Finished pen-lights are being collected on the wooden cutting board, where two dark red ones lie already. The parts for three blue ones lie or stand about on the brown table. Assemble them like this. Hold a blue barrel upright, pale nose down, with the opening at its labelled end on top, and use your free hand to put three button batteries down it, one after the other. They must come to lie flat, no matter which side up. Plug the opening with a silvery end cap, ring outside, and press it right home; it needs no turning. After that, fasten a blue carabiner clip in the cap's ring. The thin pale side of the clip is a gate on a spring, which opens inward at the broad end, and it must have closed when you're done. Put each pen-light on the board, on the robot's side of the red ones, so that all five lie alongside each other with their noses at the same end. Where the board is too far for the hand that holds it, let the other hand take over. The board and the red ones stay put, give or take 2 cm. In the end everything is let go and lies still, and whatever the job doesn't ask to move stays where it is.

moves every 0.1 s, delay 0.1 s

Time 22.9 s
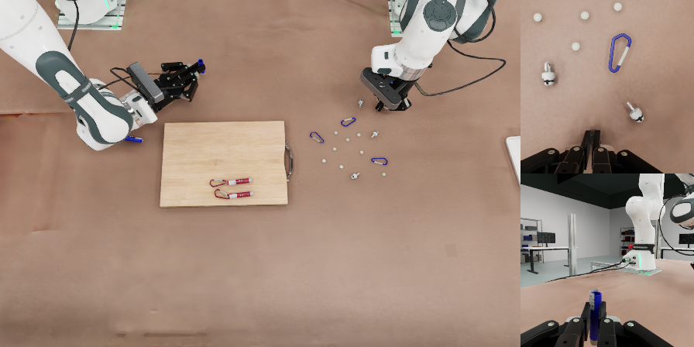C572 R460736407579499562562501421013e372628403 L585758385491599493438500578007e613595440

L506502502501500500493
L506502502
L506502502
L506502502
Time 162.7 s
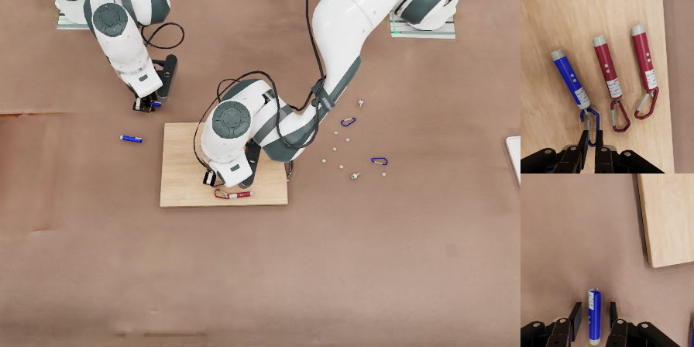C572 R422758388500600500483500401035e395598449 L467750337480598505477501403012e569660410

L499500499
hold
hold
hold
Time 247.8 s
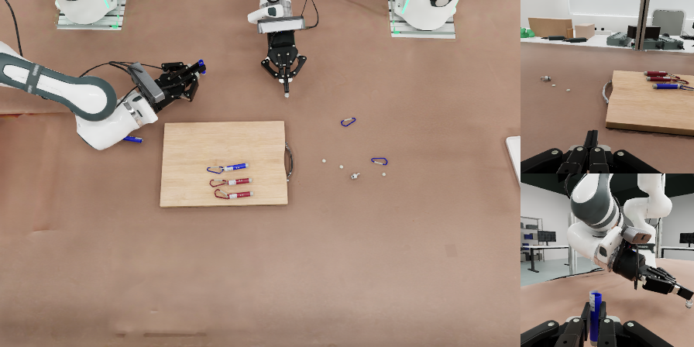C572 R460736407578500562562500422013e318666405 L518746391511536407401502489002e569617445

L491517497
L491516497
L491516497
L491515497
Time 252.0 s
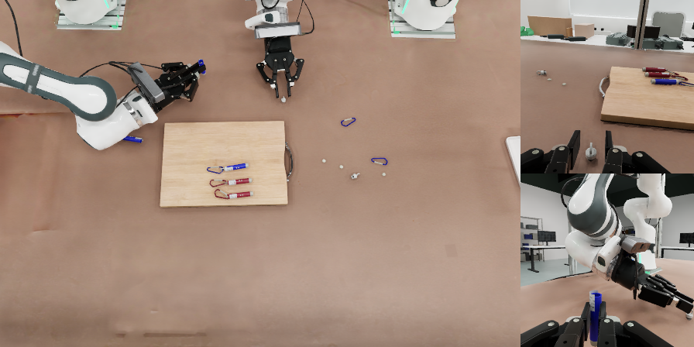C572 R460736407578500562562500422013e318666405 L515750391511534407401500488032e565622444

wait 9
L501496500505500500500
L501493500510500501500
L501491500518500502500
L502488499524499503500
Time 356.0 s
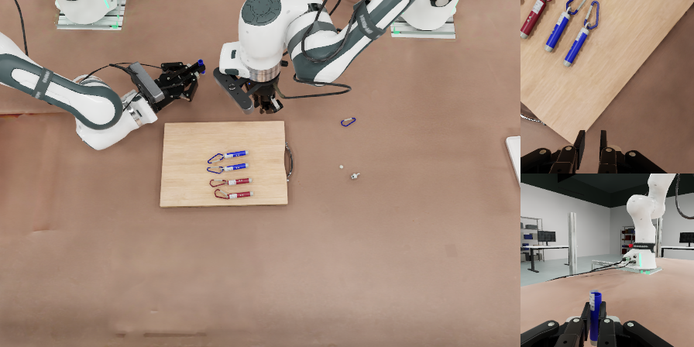C572 R460736407578500562562501422013e330651401 L501734372497600499439500579020e599613417

L547499491
L549499491
L552500488499498500500
L544498493
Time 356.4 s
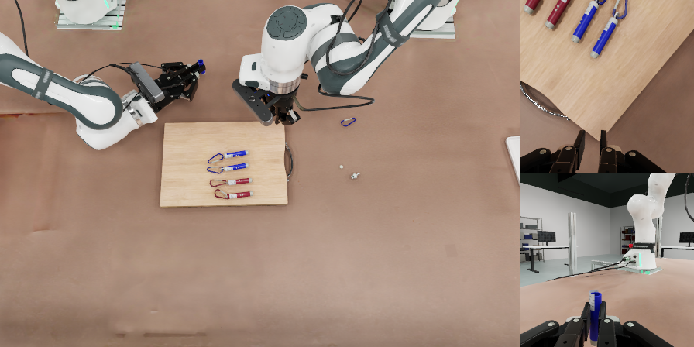C572 R460736407578500562562501422013e330651401 L511736366496600498439499579020e604611417

L546499492
L547500491499498500500
L551501488
L543499493
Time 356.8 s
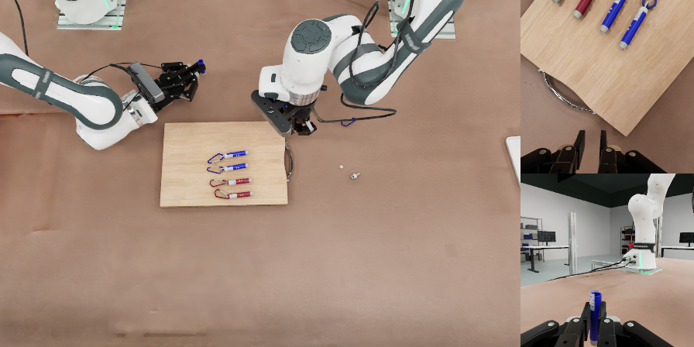C572 R460736407578500562562501422013e330651401 L520739360495600497439499579020e608610416

L545500492
L546500491499498500500
L550501488
L542499493
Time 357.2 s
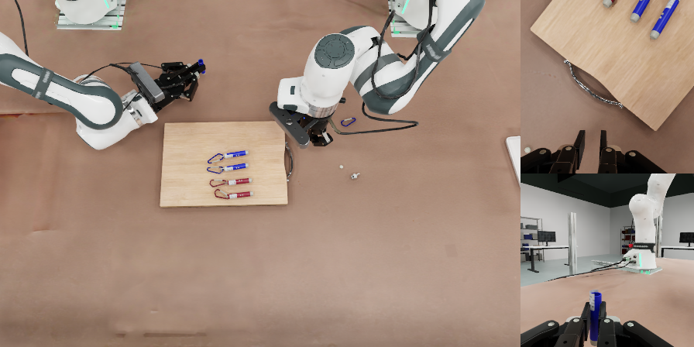C572 R460736407578500562562501422013e330651401 L530742354493600496439499580020e612609415

L545499492499497500500
L545500492
L549501489499498500500
L542499494
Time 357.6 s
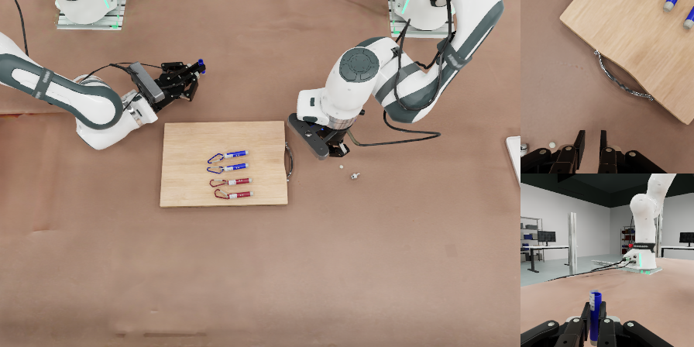C572 R460736407578500562562501422013e330651401 L539744348492600495439499579020e616609414

L542502493
L540504493499498500500
L533503497
L527510500
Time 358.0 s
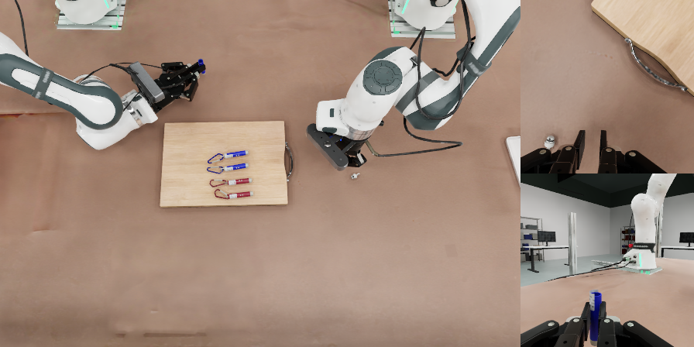C572 R460736407578500562562501422013e330651401 L549746342491599494439499579020e619610414

L522515503
L515514506
L510516507
L507516507
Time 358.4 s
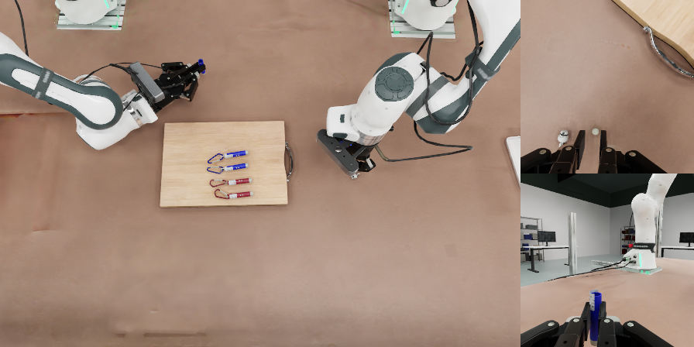C572 R460736407578500562562501422013e330651401 L554750340491599493438500579020e621610412

L505513507
L505511506
L505509505
L505508504
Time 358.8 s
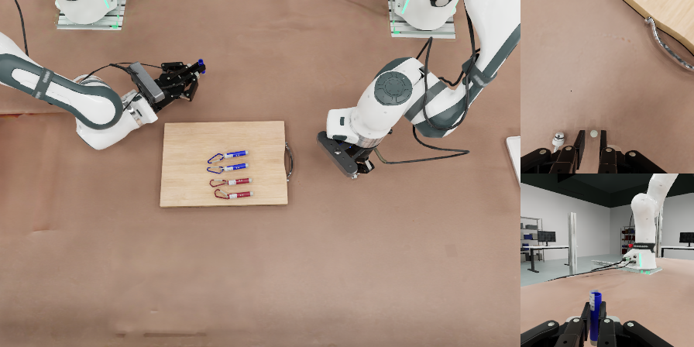C572 R460736407578500562562501422013e330651401 L554754341491599494440499580020e620612411

L505507504
L504506504500497499500
L504505504500497499500
L504504503500496500500
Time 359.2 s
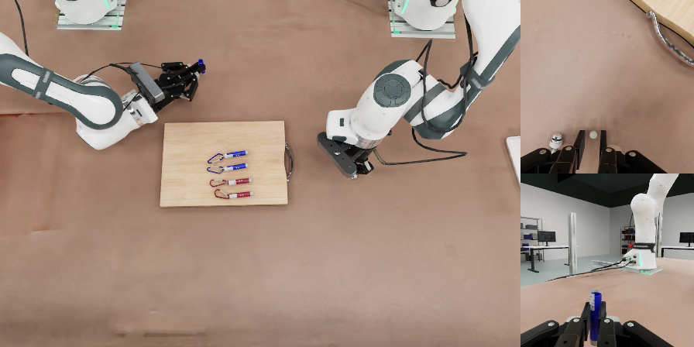C572 R460736407578500562562501422013e330651401 L555756341491599494440499580020e620613410

L504504503500496500500
L504504503500496499500e496499502
L504504503500496499500e496499502
L503503503500496499500
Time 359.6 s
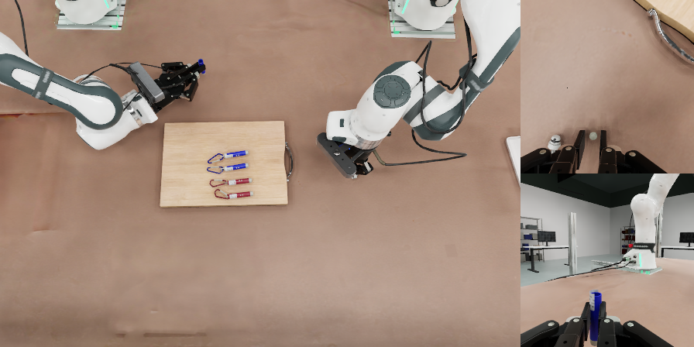C572 R460736407578500562562501422013e330651401 L555757341491599494440500580020e620614409

L503502503500496500500
L503502503500496500500
L504503503500495500500
L504502503501496500500
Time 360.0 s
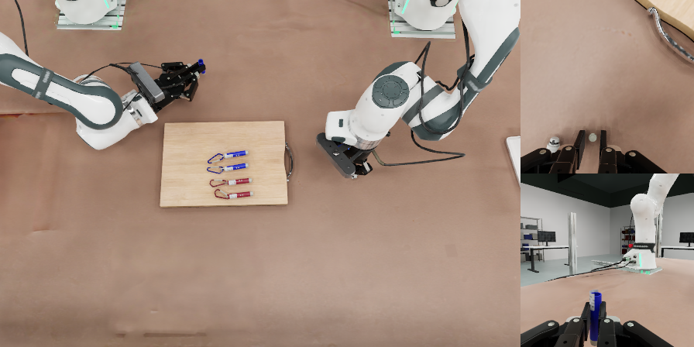C572 R460736407578500562562501422013e330651401 L555758341491599493441500581020e619614409

L504502504501496499500
L504502504501496499500
L504502504501496499500
L504502504501496499500
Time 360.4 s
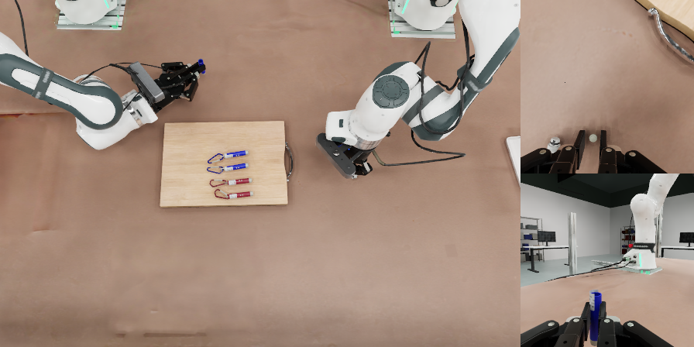C572 R460736407578500562562501422013e330651401 L555758341491599493440500580020e619614409

L504502504501496499500
L504502504501496499500
L504502504501497499500
L504490504501497499500
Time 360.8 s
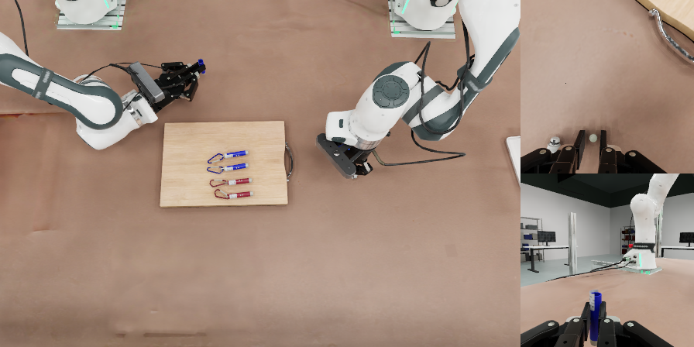C572 R460736407578500562562501422013e330651401 L555758341491599493440500580020e619614409

L504477504501497499500
L504478505501497499500
L505479505501497499500
L507487506
L507494507501497499500
L507496508502497499500
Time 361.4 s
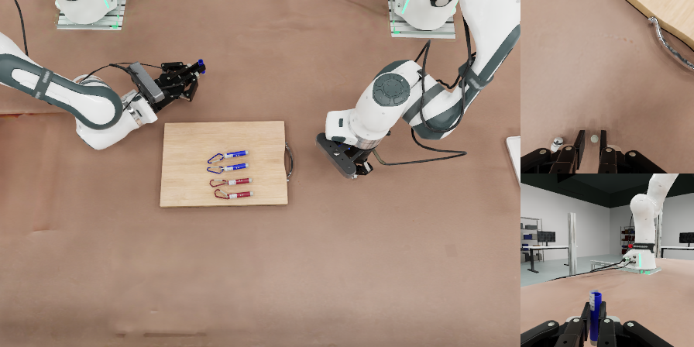C572 R460736407578500562562501422013e330651401 L554756340491599492439500580020e619613410

L507499508502498499500
L507502508
L507503508
L506503508
L505503507
L504503506
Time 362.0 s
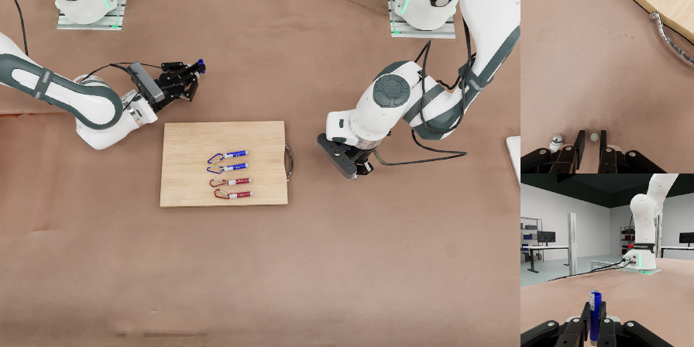C572 R460736407578500562562501422013e330651401 L555757341491599493439500579020e619614409

L504503505
L503502505
L503502504
L503503504
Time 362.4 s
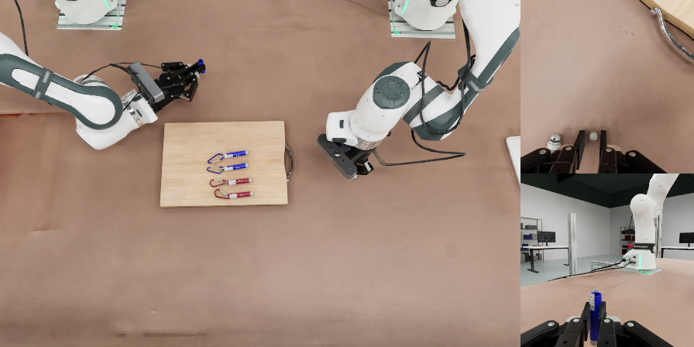C572 R460736407578500562562501422013e330651401 L555758341491599494439499579020e619614409

L503503504
L503503504
L503503504
L503503504
L503503504
L503503504
L503503504
L503503504
L503503504500498499480
L503503504500498499480
L503503504500498500482
L502503505500499500493
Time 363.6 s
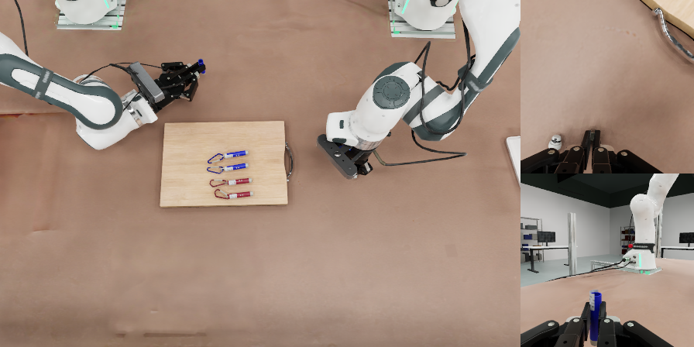C572 R460736407578500562562501422013e330651401 L555758341491599494439500579007e619614409

L503503505500499500493
L503503505500499500493
L503503505
L503503506
L503503506
L503503506
L503490506
L503477506
L497461510501499499493
L492445514
L483445522502499497493
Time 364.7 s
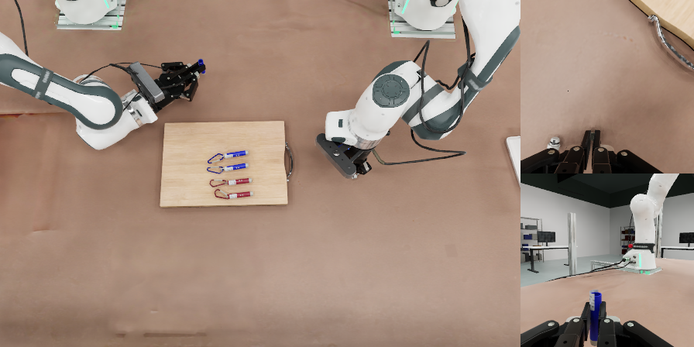C572 R460736407578500562562501422013e330651401 L553755341490599493438499578007e619613410

L477452528502500496493
L473464534502500496493
L481477528502499497493
L480481529502499497493
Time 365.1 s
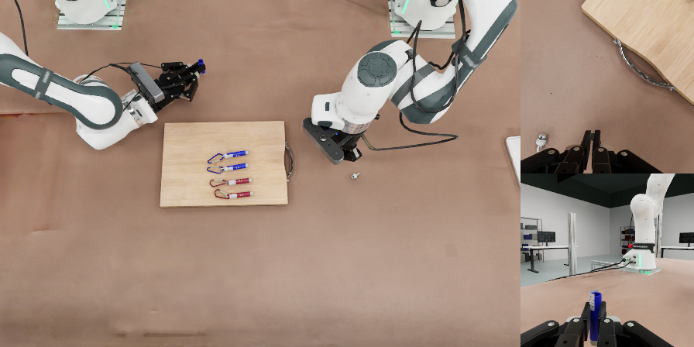C572 R460736407578500562562501422013e330651401 L544744346492600494439500579007e617608416

L478482529502498498493
L473479531502498497493
L480479525502498498493
L478477525501498497493
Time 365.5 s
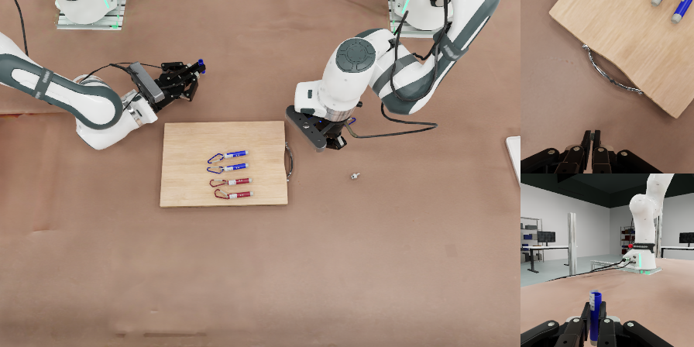C572 R460736407578500562562501422013e330651401 L536743354493600495439499579007e613607418

L476475524501498497493
L472475527502497497493
L479477522502498497493
L477477524502498498493
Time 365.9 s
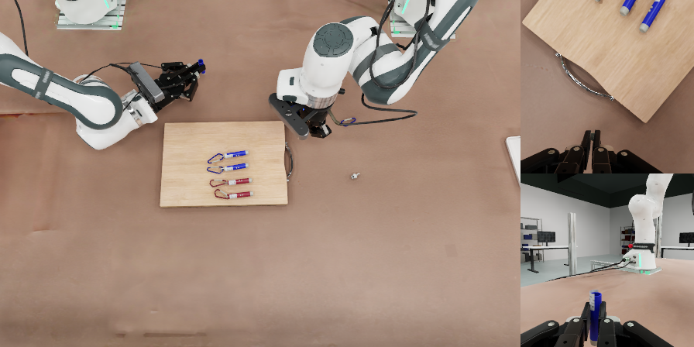C572 R460736407578500562562501422013e330651401 L527740360494600496439500579007e610607419

L475477525502498498493
L471477528502498498493
L478479523502498498493
L475479524502498498493
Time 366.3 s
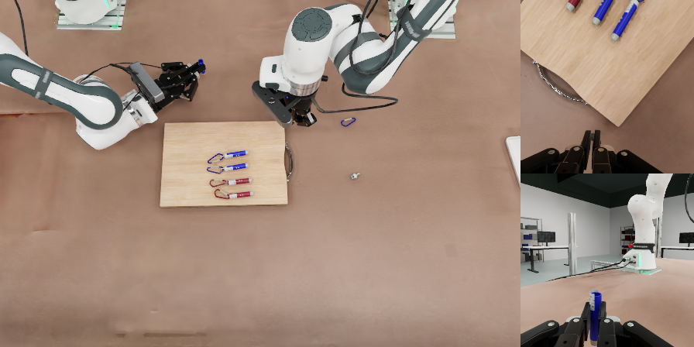C572 R460736407578500562562501422013e330651401 L518737366495600496439500579007e606607421

L473479525502498497493
L468479528503498497493
L474482523503498498493
L471483524503498499493
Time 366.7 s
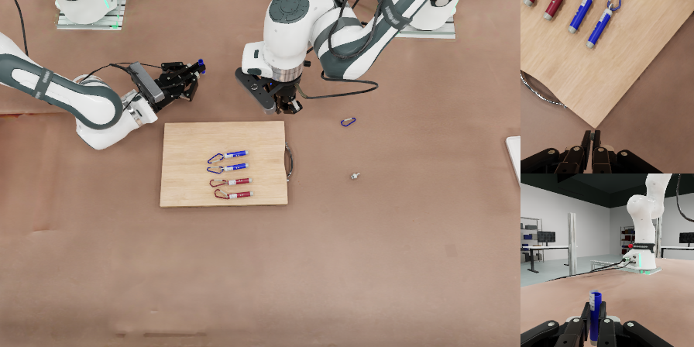C572 R460736407578500562562501422013e330651401 L511733371497600496439501579007e603607422

L469485525504498499493
L465485528505498499493
L472488523505498499493
L469487524505498499493
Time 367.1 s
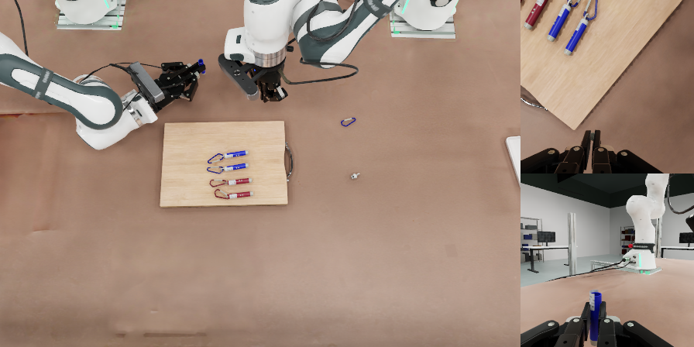C572 R460736407578500562562501422013e330651401 L501729379498600496439502579007e599607424

L467486525505498499493
L463484528505498498493
L470487523504498499493
L468486524504499499493
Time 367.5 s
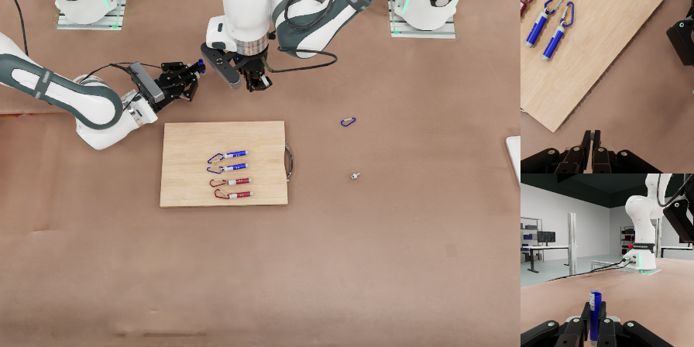C572 R460736407578500562562501422013e330651401 L492727385499600497439502579007e594610424

L467487524504499499493
L463485526504499498493
L471487520503498498493
L468490521503499498493
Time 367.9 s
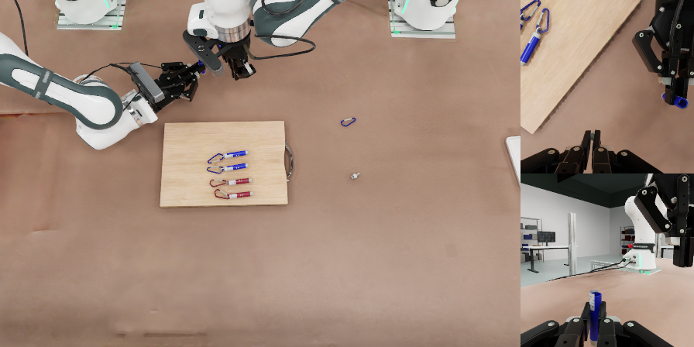C572 R460736407578500562562501422013e330651401 L484724391500600499439501579007e590612424

L466492521503499498493
L462494522503499498493
L470495516
L470498515e475519503
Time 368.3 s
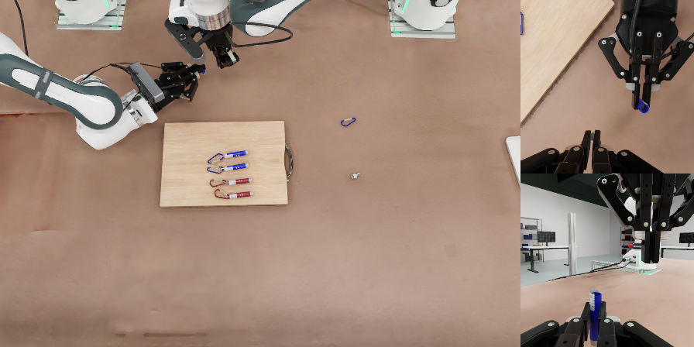C572 R460736407578500562562501422013e330651401 L474723400501600501438500579007e583617424

L473500513
L475499512501499498493
L477498513
L479497511
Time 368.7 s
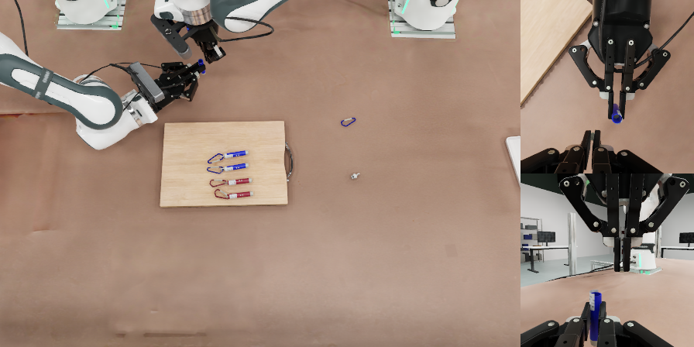C572 R460736407578500562562501422013e330651401 L466725404502600501438500579007e576622425

L484496507
L489498502
L494499499
L496501498
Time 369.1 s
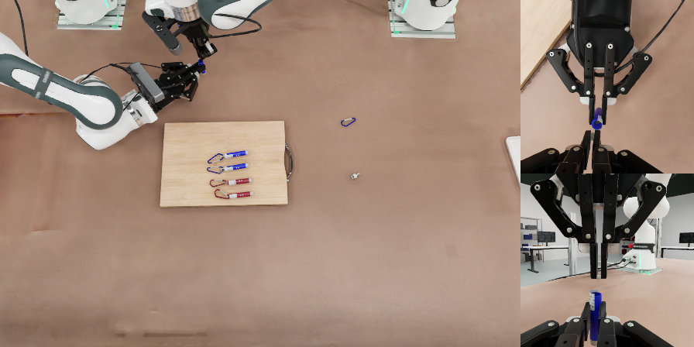C572 R460736407578500562562501422013e330651401 L461727408502600502438500579007e572625426

L497501498
L497499499
L497498499
L497498499
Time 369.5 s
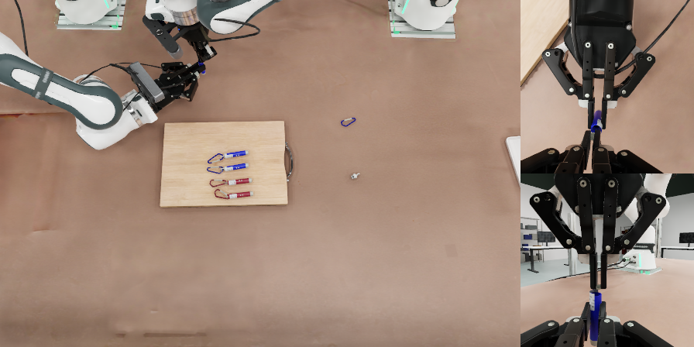C572 R460736407578500562562501422013e330651401 L461729408503600503438500579007e571627426

L497496499
L497495498
L496493498
L496493498
